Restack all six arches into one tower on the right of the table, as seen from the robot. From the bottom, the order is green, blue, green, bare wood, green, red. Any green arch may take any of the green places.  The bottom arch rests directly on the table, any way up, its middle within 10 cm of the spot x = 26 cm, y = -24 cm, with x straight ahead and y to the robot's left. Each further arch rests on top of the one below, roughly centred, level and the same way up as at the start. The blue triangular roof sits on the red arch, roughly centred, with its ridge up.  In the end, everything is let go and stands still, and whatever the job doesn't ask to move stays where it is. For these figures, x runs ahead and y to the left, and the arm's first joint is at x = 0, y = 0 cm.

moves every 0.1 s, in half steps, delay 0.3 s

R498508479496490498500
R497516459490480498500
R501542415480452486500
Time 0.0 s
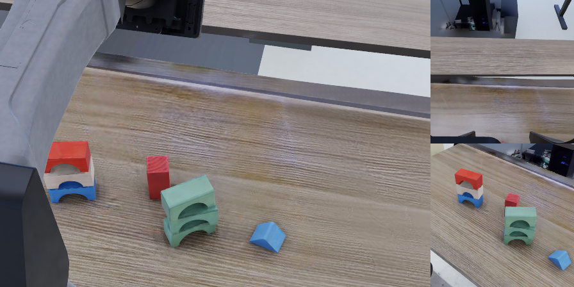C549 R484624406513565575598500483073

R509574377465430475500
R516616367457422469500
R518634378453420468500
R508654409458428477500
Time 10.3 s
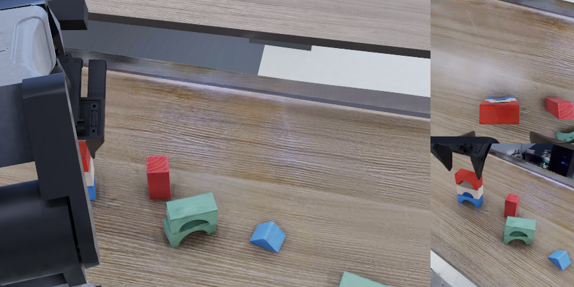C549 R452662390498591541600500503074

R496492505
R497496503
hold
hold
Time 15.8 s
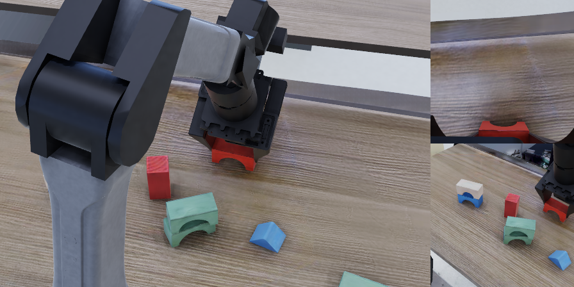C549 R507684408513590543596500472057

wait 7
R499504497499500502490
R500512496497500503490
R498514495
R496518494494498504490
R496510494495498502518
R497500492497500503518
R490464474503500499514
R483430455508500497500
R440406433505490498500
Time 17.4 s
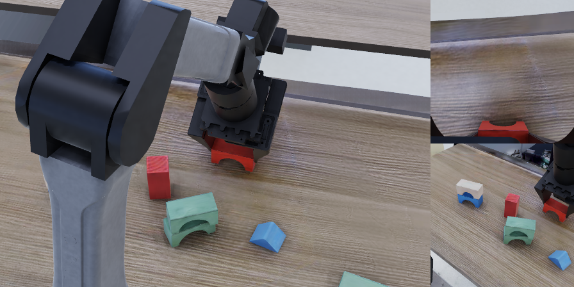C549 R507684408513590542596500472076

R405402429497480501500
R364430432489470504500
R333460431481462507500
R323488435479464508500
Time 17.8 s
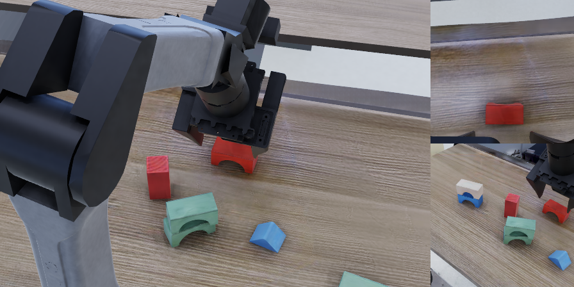C549 R502669402515586550596499474074

R328498440481468507500
R340514452483472503500
R353528462487476501500
R404544474487488499500
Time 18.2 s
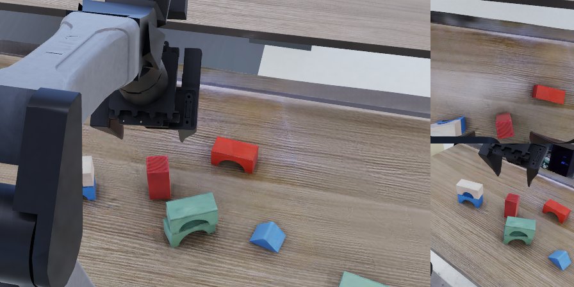C549 R472662396500587550600500500074

R450552484487500499500
R490542498490508498500
R500528504493508497500
R501514507496506498500
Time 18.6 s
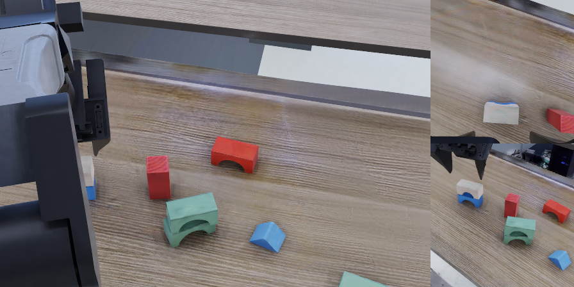C549 R451665390491589545599502515074

R499510506
R500510504
R500512504
R498510504
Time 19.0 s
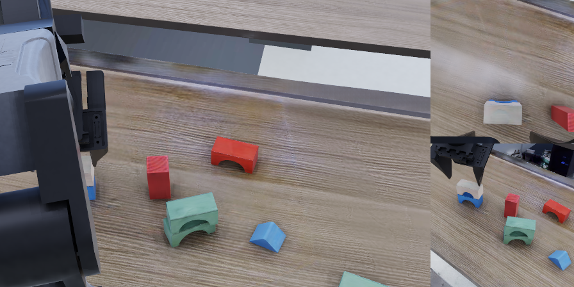C549 R452667390493590544599502512074

R498504504
hold
R498498504
R498498504
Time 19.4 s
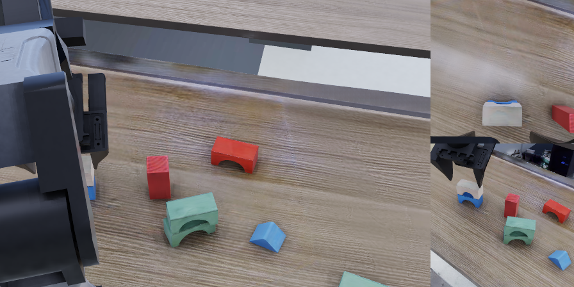C549 R452669391494590542599501511074

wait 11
R497520516503502499500
R494538532506504501500
R496552529503504499500
R501558518500502500500
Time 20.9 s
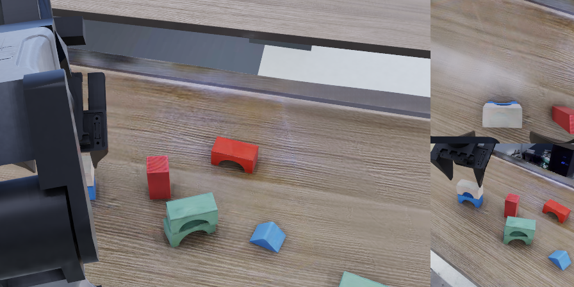C549 R452669391494590543599501511074

R503542503
R504526495
R504512495
R505510494
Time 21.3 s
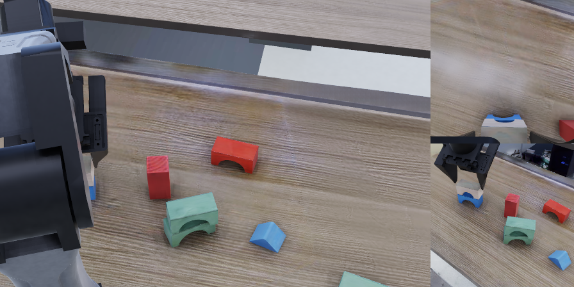C549 R451675396495590543599501510074

R507512490
R506512487
R506512487
R502506490
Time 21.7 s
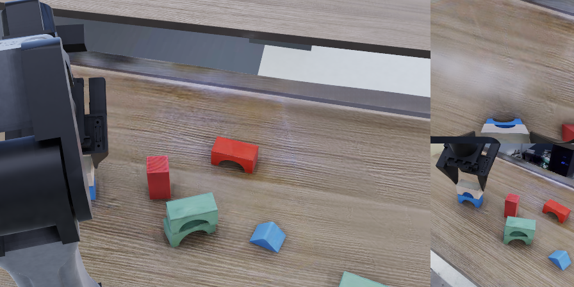C549 R450676397494589545599501510074

R502502496
hold
hold
R500498500500502500476
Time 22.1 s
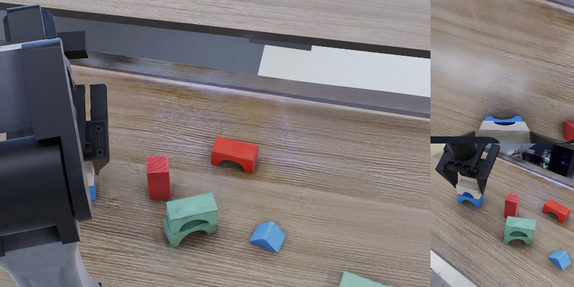C549 R451678395495590543599501510074

R500498500500502500476
R501494498500500500488
R501492498502500501492
R502468496508500501492
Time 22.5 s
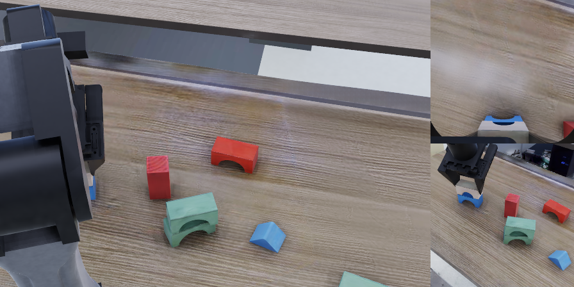C549 R451678395495590543599501510060

R502444495514500502492
R537424497512504503490
R572420502504506502490
R619432514496518498490
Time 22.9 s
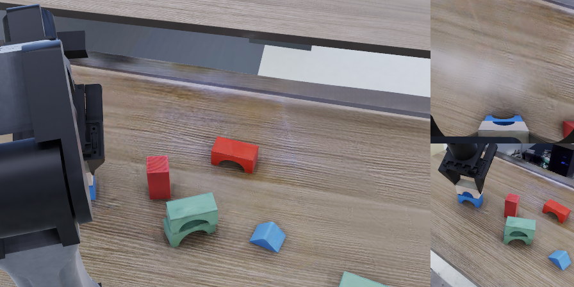C549 R451676395494589545599501511058

R641440524495522498490
R650458528495526498490
R653480532492526499490
R650512533491526500490
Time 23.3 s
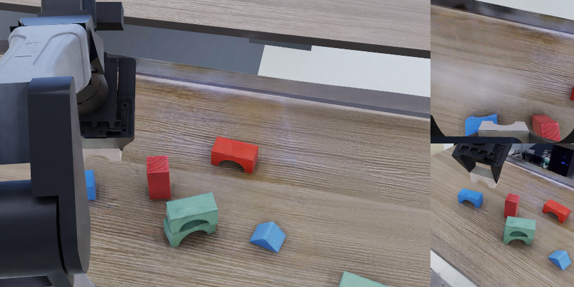C549 R468663399501586551600501497058

R646530537493526501490
R617556537495518502490
R592572544499512502490
R552564536502502501490
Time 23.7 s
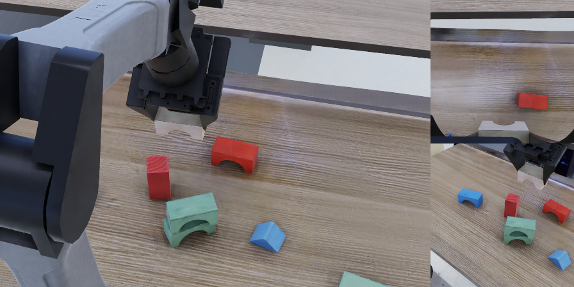C549 R495664403511588545597500476058

R525548531503498499490
R509518528507496499490
R505506522507496499490
R502504514
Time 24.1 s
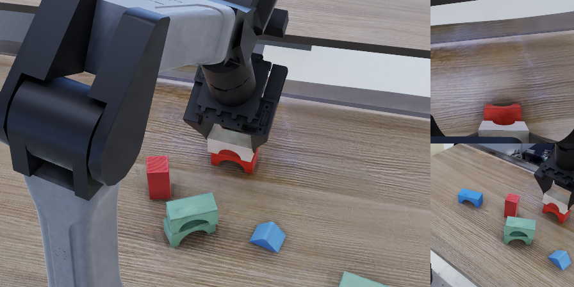C549 R506675405513591540595500469058

R500506509
R499506506
R498508505
R498506504
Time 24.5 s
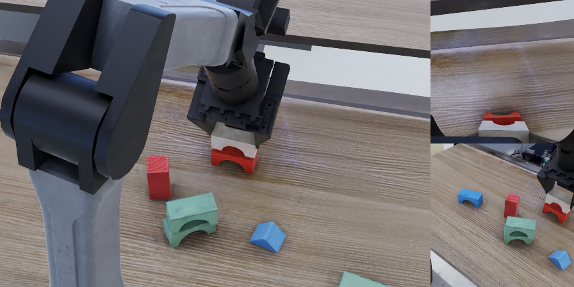C549 R507676408514590542595500470058

R498502504
R499500502
hold
hold
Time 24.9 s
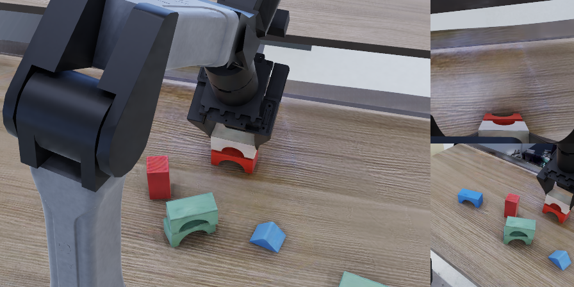C549 R507677408513590542596500471058

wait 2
R500508500497500501490
R499516497495500502490
R497508497497500501517
R499492497500500500517
R492454479508502497514
R488418459515502491500
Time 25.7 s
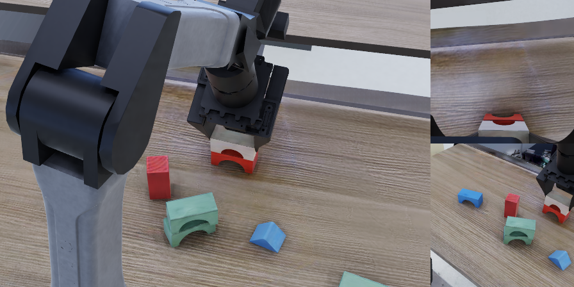C549 R507678408512590542596501471058

R440406438511492494500
R399406428505484498500
R356446431497474501500
R326486428487466505500
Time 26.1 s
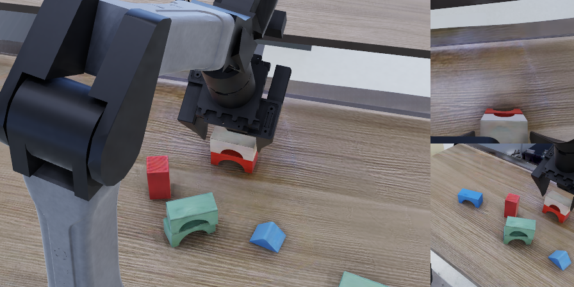C549 R505673405513588545596500471074

R317520424480466506500
R325532425480468504500
R346546448487474501500
R363556469494478499500
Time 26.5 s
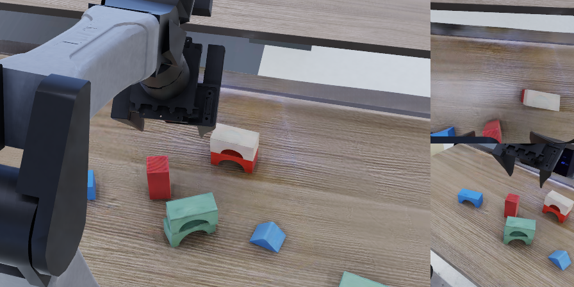C549 R478663398503586550600501494074

R419556485496492498500
R461554500499502497500
R496534505501510498500
R504514506503510497500
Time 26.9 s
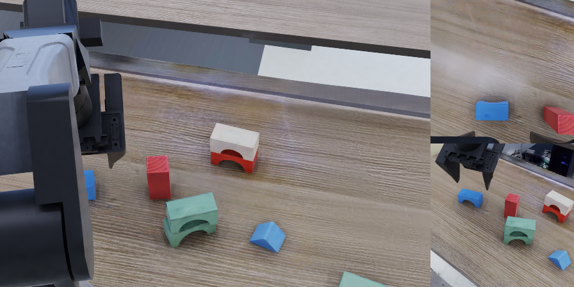C549 R452672390491590543599502516074

R504500506503508497500
R505498504503506497500
R504500500502506496500
R504500500
